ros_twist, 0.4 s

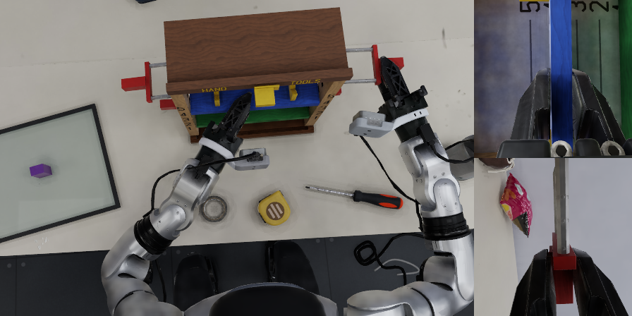R 383 -233 189, 96 27 0, 0 0 100, 16. L 348 -6 169, 82 -57 -1, 0 1 -100, 13. Camera 138 26 831, 17 -1 -99, -8 -100 0

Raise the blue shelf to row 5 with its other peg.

right_twist: {linear: {x: -0.001, y: 0.028, z: 0.008}, angular: {x: 0.00, y: 0.00, z: 0.00}}
right_gripper: {position: 0.000}
left_twist: {linear: {x: 0.004, y: 0.000, z: 0.044}, angular: {x: 0.00, y: 0.00, z: 0.00}}
left_gripper: {position: 0.000}
